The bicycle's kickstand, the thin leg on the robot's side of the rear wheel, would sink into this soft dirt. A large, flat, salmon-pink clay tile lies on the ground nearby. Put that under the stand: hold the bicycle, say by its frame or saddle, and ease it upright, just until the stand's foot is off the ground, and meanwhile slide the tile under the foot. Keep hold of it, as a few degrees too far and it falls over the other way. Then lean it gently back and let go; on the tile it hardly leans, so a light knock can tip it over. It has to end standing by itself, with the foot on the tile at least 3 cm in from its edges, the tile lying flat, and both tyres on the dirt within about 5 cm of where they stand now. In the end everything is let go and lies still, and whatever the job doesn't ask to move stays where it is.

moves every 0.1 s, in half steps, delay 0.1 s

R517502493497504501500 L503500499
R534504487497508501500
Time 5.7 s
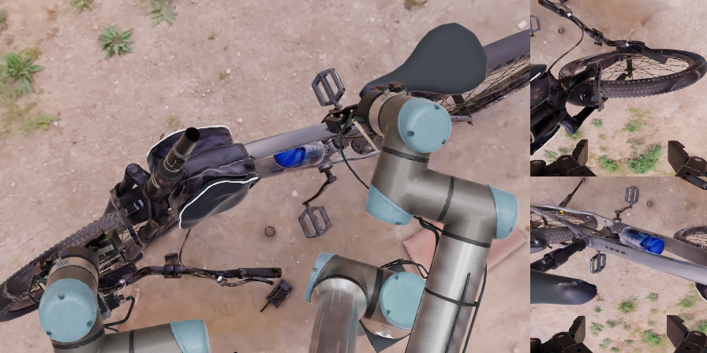C575 R540797364477586545414503450088 L415798295477587543411500454088

R570518478494516504500 L507500498501496498500
R598530470492522505500 L510500497
R628558463488532509500 L514498497499492497500
R651578459486538510500 L517498495499490497500
R661600460485542512500 L524496494499488496500
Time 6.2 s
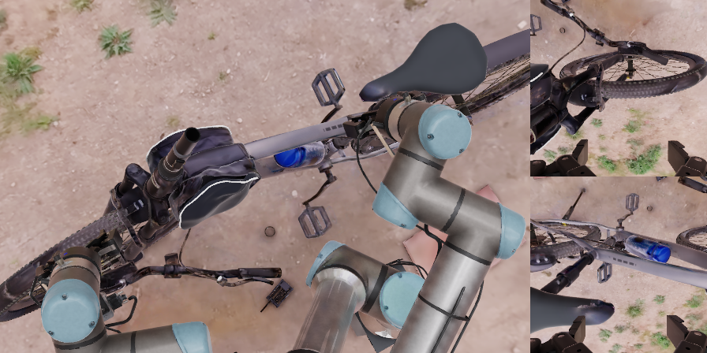C575 R553801360480588543409499459088 L416798294477587543412501452088

R667616463484544514500 L526494492499486496500
R666628464483546513500 L534492493498484493500
R663638466483546513500 L539492491498480493500
R660644469483548513500 L548492490499476491500
R658650470483548513500 L557490491498472489500
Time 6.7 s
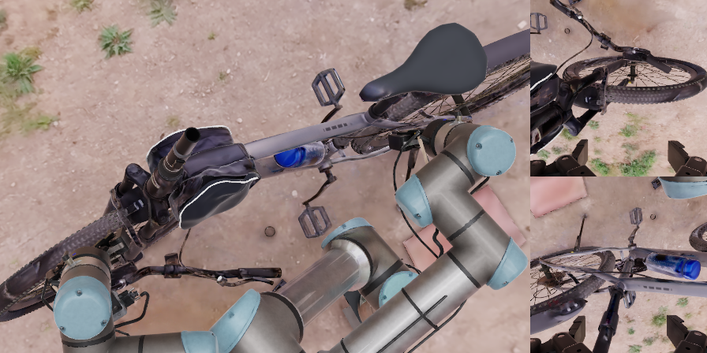C575 R578820355484590540402490482088 L421798293476589540417503445088

R654654473483548513500 L567490490498466487500
R651658476483546513500 L576488489497462486500
R649662477483546513500 L588488492497456484500
R646664478483546513500 L598488493496452482500
R644668480483548513500 L607488498496448482500
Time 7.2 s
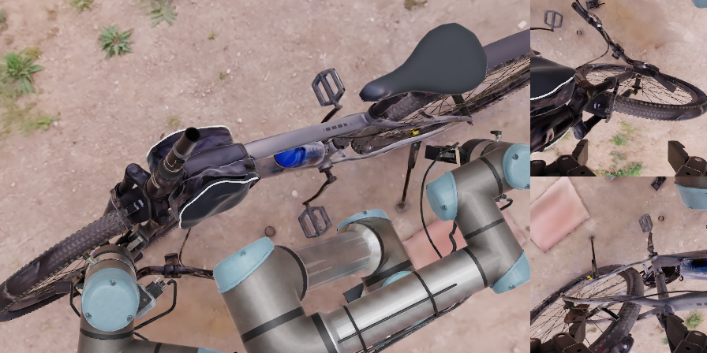C575 R601843351487593535402483508088 L432796292476591534429508430088

R641670481483548513500 L616488502497444480500
R638672482483548513500 L625488507496440477500
R636674483483548513500 L632490512496436477500
R634674483483546513500 L636490519496434475500
R631676484483546513500 L638492524494432475500
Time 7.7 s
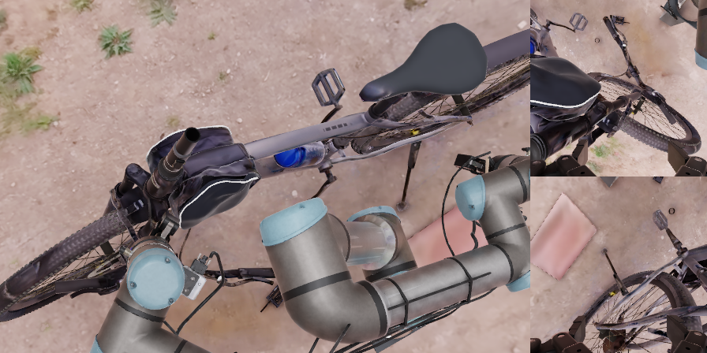C575 R622868349489595530408478533088 L450795293478594525455513412088

R629678485481546512500 L637494533494430475500
R626680486481548512500 L638496537494430475500
R624682487481548512500 L637500545494430475500
R621684489483548513500 L635502551494430475500
R620686490483548513500 L632504558494430475500
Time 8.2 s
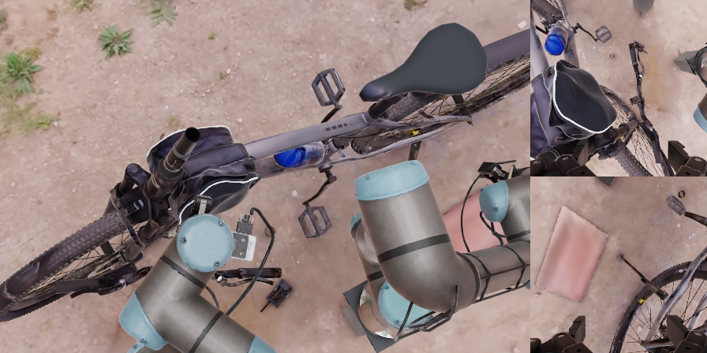C575 R641895347489597523421477556088 L471794298484597515491514401088

R620686490483548513500 L631506567494432475500
R616688491483544513500 L627508573495432473500
R613692492483542511500 L623510578495432473500
R604682495487532508500 L626518599496444477500
R593674495492522505500 L631524615496454482500
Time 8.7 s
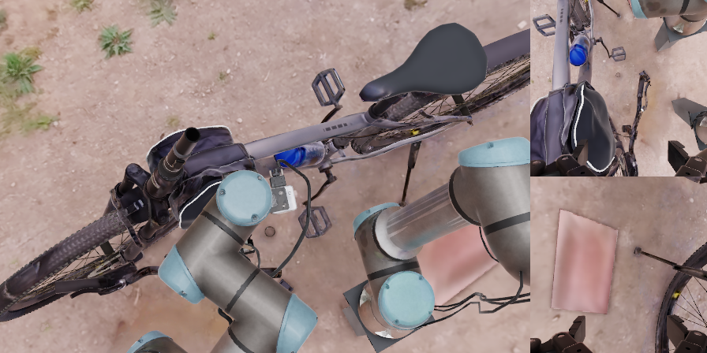C575 R659922346487598518437478575088 L490796309493599508528510404088

R577650498495512502500 L630536641498470489500
R562630499497506501500 L629548660498482493500
R547598500 L614566673499490496500
R534574500 L600580683
R522548499 L576604685
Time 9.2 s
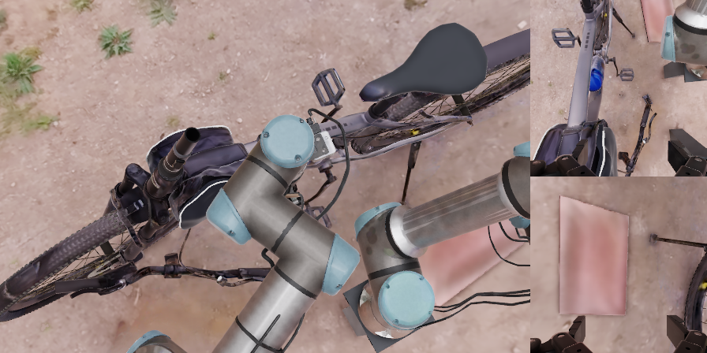C575 R669942346487598516442479578088 L508802331497600506540507409088

R513528498 L555622682
R507516498 L533636656
R504508499 L516644633
R503504499 L504636599
L498628570
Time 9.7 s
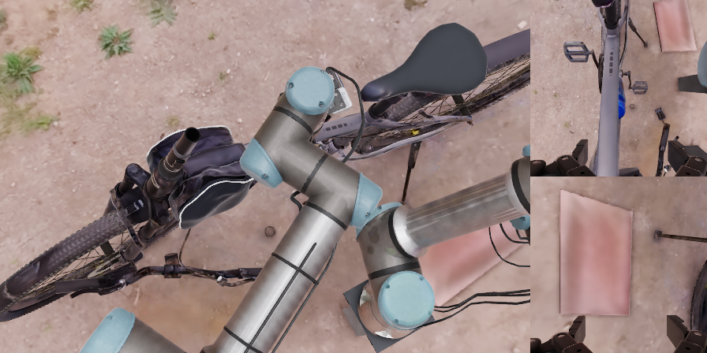C575 R671945346487598516442479579088 L515821355497600506540507409088

L496602545
L497578526
L496550516
L497530508
L499516504
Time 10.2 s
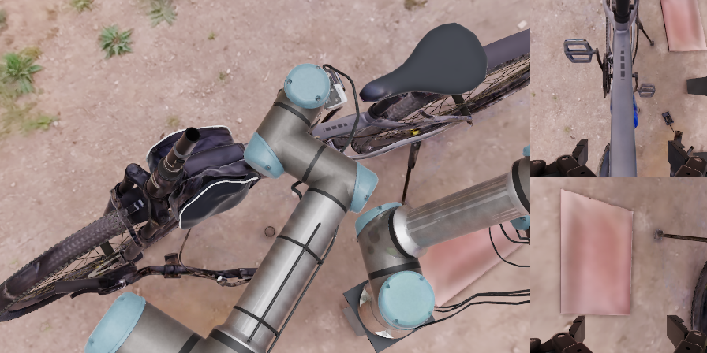C575 R671945346487598516442479579088 L515834360497600506540507409088

L499510502
L499506502
L499504502
hold
hold
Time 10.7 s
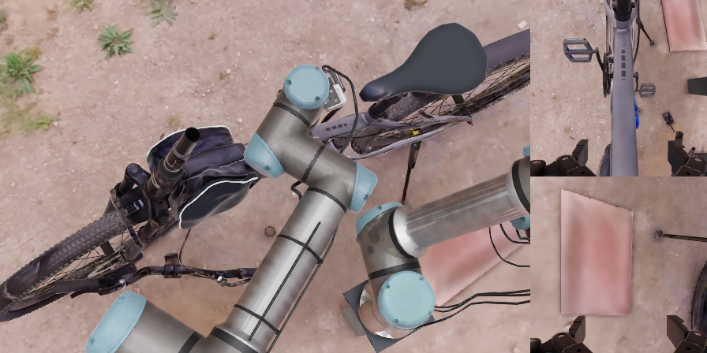C575 R671945346487598516442479579088 L515835360497600506540507409088

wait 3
R498510495 L498512499
R498520489 L497524501
R497540473 L495544502499500502493
R495558460 L494562504499500502493
R494580447499500497500 L494574506499500502490
R492594435 L493582508
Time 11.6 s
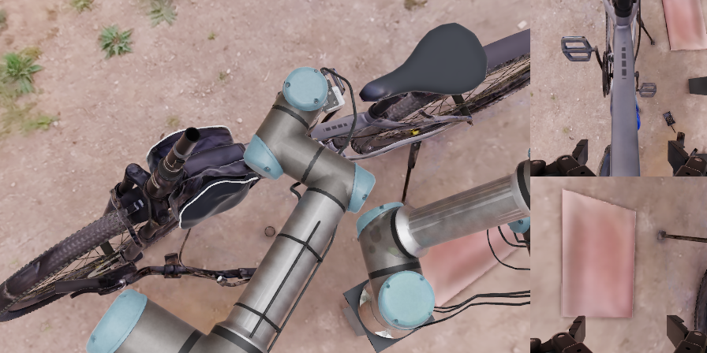C575 R670950342487598516442479579088 L514840361497600506540507409083

R491606431 L495578507500500500491
R490614428499502497500 L496570505500500500493
R490618428 L497554503500500500492
R490620428497502497500 L497542503500500500493
R489622430 L499526502500500500460
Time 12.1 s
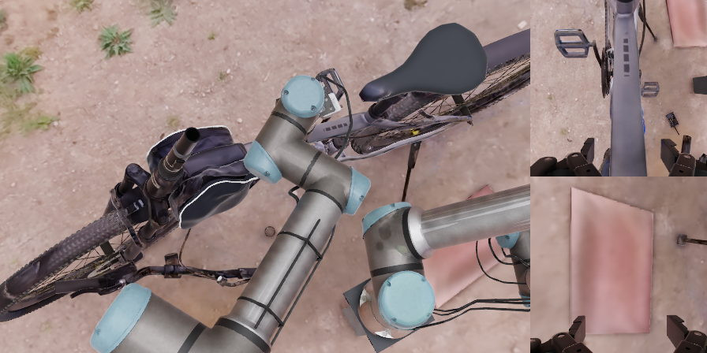C575 R669966332488598516442481579088 L513851362497600506540507409074

R491624431 L499516502500500500460
R492626435 L500508500500500500460
R491628437 L500504500500500500460
R491630442 L500502500500500500460
R492630446 L500500500500500500460
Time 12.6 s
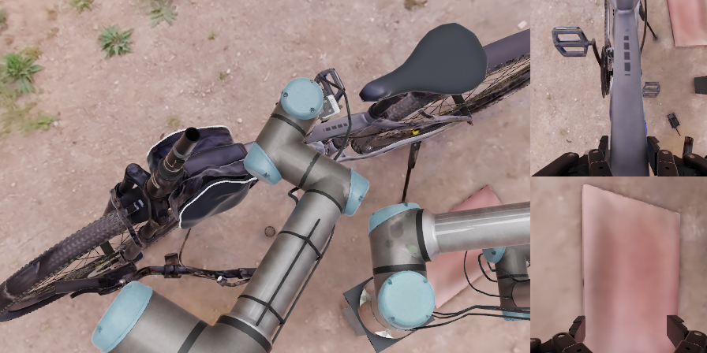C575 R668985322489598515442482579088 L514853362497600506540506409039

R493624455 L497500501502500501461
R495618462 L497500501502500501461
R495604473 L495500502500500500461
R495592479 L494500504
R497576486 L490498509
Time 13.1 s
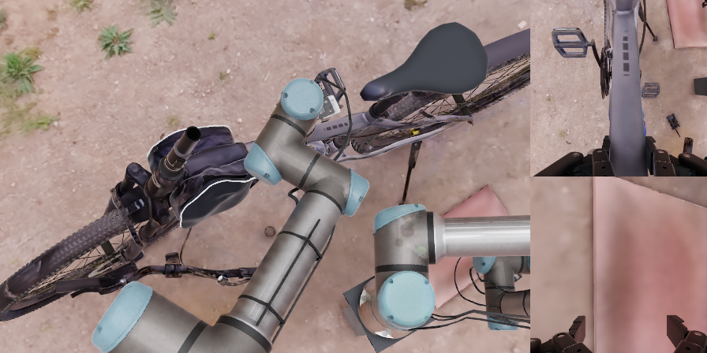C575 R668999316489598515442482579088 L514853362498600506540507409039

R497564490 L488498515
R498548493 L485498524496500501490
R499536496 L481498529
R499524497 L478498537494500500490
R498514499 L477498539492500497490
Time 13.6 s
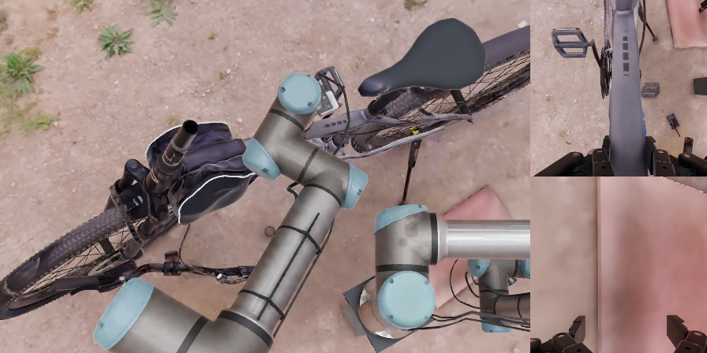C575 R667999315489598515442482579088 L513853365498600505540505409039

R498508499 L476498542492498497490
R498506499 L475498544492498497490
L475498544492498497490
L475498544492500497490
L476498542492500497490
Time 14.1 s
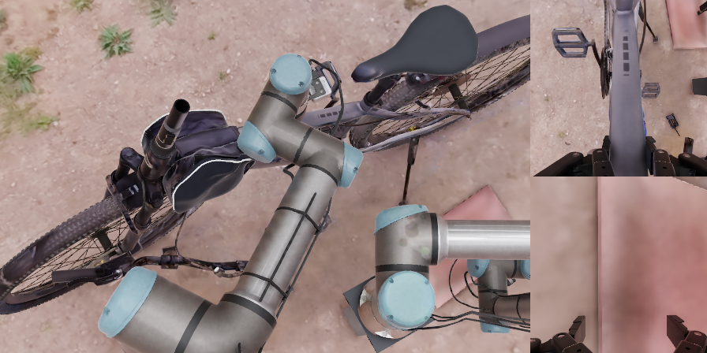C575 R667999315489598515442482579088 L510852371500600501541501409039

L477498541492500497490
L478498537492500499490
L481500534494500500490
L484498526
L487498519
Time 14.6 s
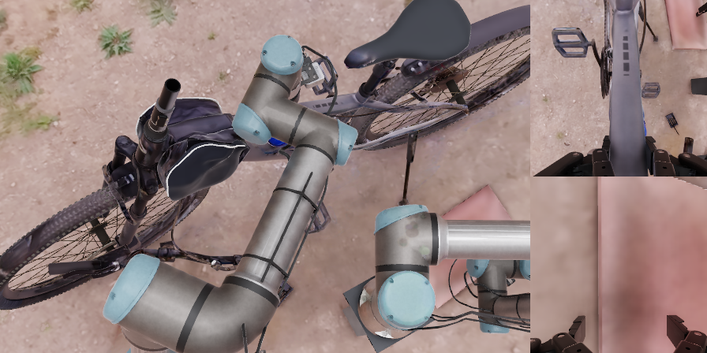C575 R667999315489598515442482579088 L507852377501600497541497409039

L491498512
L494498506
L496498505
L497498503
hold
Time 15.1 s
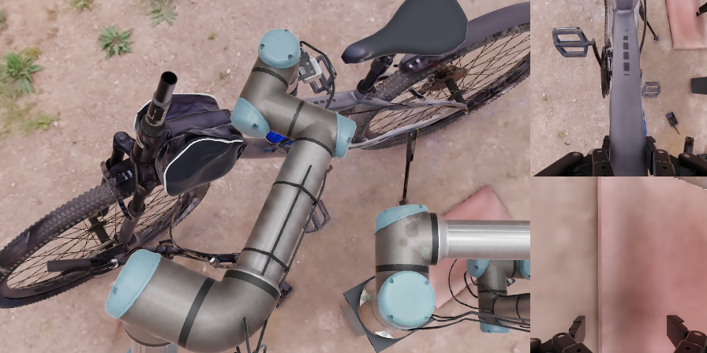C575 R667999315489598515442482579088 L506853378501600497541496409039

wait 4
R502506501
R502512501
R499520502
R497530503
R490528511
R487526519
R483518524
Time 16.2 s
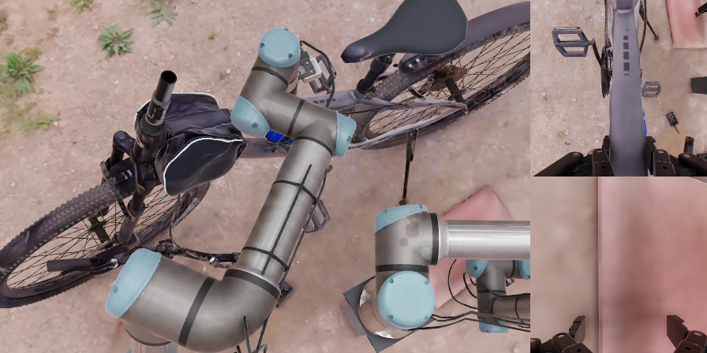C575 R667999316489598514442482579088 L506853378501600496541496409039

R479512529
R475508534
R472506537
R465504545
R457504555
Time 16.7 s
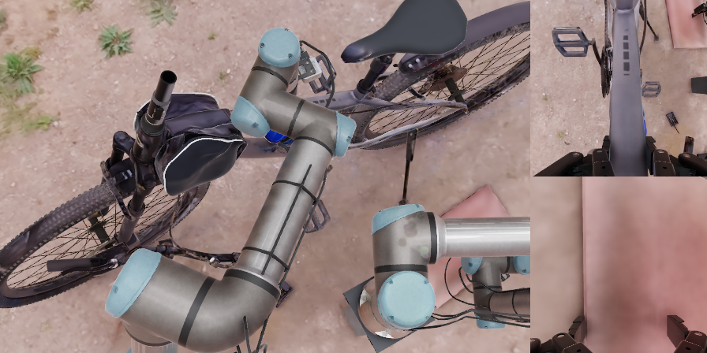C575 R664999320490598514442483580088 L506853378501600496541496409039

R446506566500500500500
R438506577
R431506586500502500500
R425506590
R422506593500504500500
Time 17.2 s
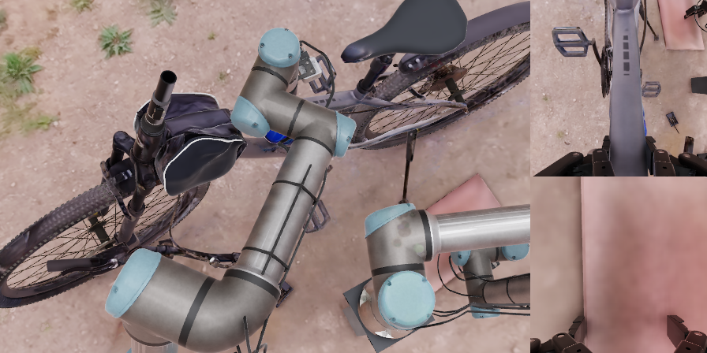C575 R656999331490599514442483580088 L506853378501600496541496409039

R422506593
R419506594500506500500
R420506592500506500500
R424506587502508501500
R428506582502508501500
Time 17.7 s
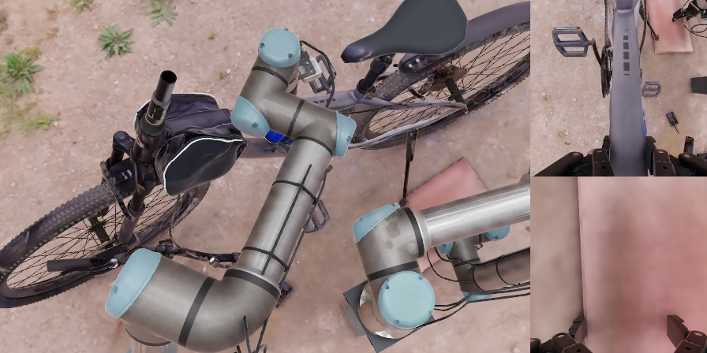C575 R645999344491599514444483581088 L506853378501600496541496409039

R438506571502506501500
R446506561502506501500
R458504546
R469504533
R481496517
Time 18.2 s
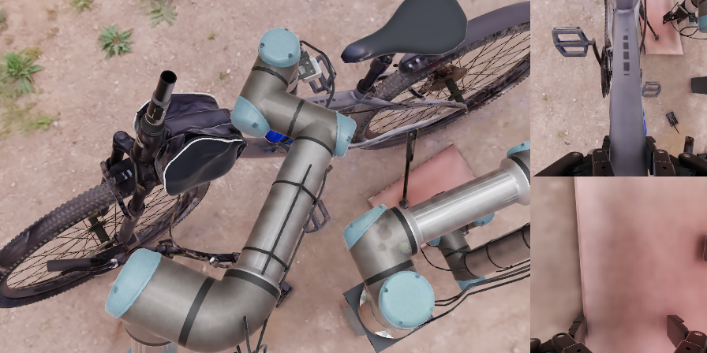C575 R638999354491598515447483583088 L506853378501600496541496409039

R492490504
R502470490
R509448480
R517410476
R518380475
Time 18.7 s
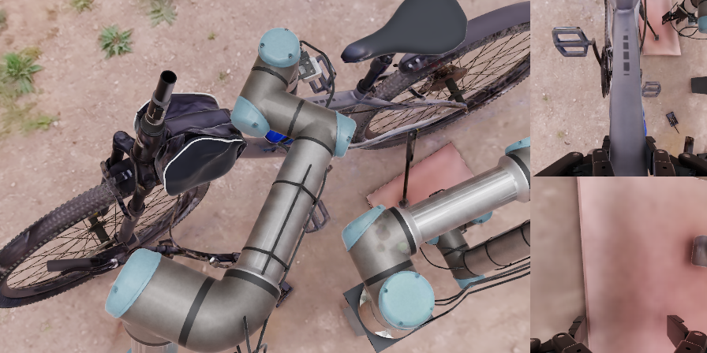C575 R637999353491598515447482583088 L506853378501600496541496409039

R514354479
R510338484
R506344489
R505354493
R501384496
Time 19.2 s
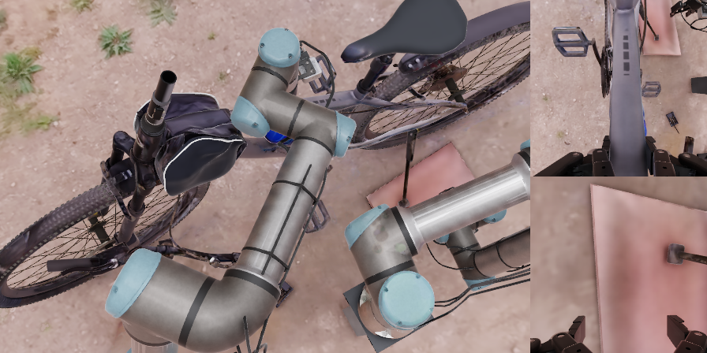C575 R639991350491598515447482583088 L506853378501600496541496409039

R501410498
R500442500
R500464500
R500482500
R500490500
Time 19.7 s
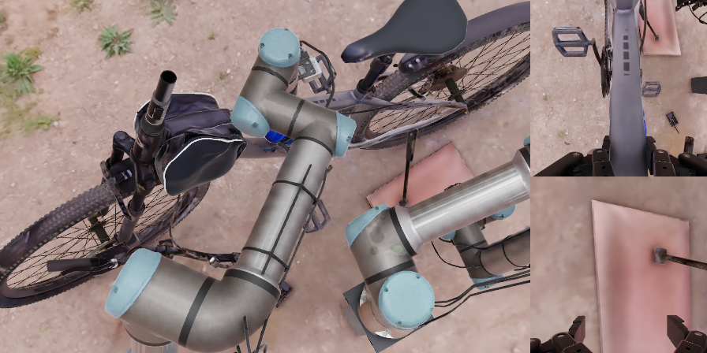C575 R639980350491598515447482583088 L506853378501600496541496409039

R500496500
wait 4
L499498497
L499498496
L503498491
L505498487
L506498483502500501490
L507498479
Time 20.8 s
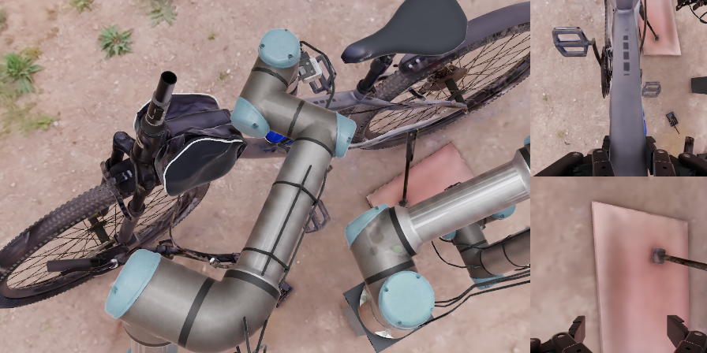C575 R639980350491598515447482583088 L506853378501600497541497409039

L507498479
L507498479504500501490
L507498481
L506498483
L505498487504500501514
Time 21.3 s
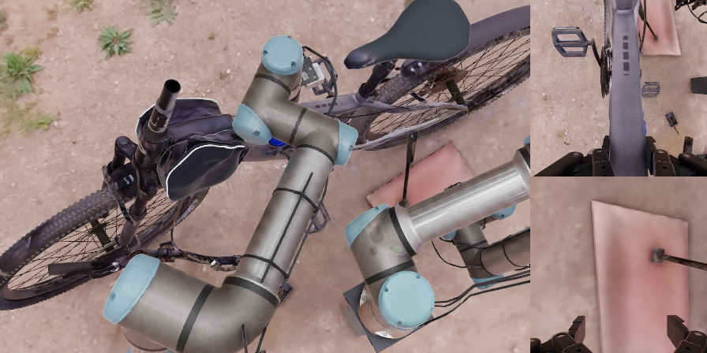C575 R639980350491598516447482583088 L507852375501600498541498409039

L504498489
L503498491502500501506
L503500492502500501506
L503498492502500501509
L505498493
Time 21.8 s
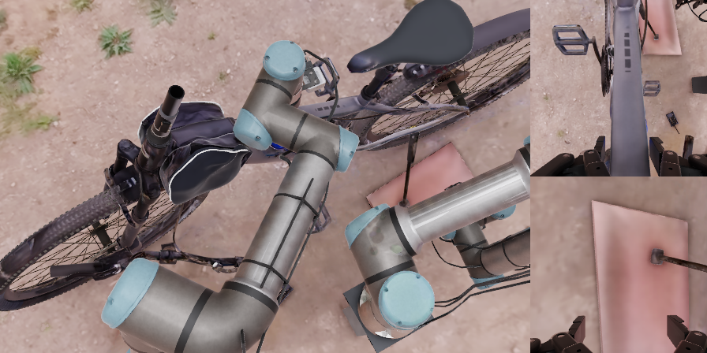C575 R639980350491598516447482583088 L508853374500600499541499409048

L506498494502500501505
L506498494502500501508
L506498494502500501513
L506498494502500501512
L506496496501500498523
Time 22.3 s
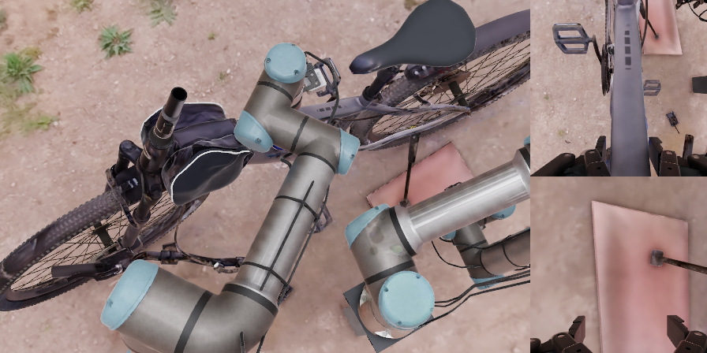C575 R639980350491598515447482583088 L508852373499600499541500409053

L505494498501500498521
L503492499501500498530
L502492501501500498528
L502492501500500500519
L502492501500500500514
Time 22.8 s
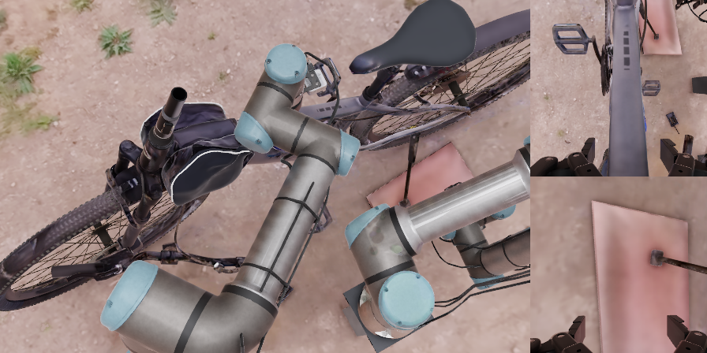C575 R639980350491598515447482583088 L508852373500600499541500409083

L502494501500500500505
L502496501
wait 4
L503484499
L503470499
L503438497
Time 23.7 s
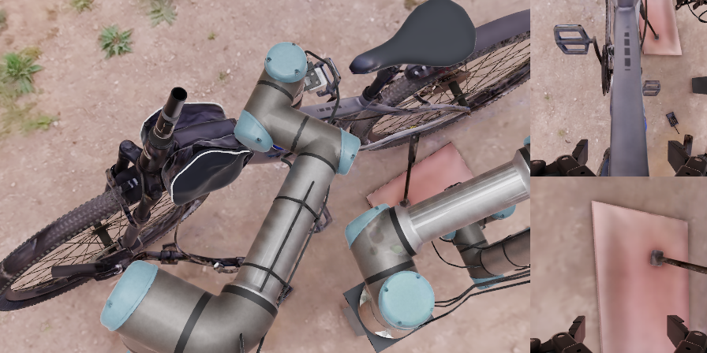C575 R639980350491598515447482583088 L508851373499600499541500409088

L504408495
L507376488
L509352480
L513352471
L515356463
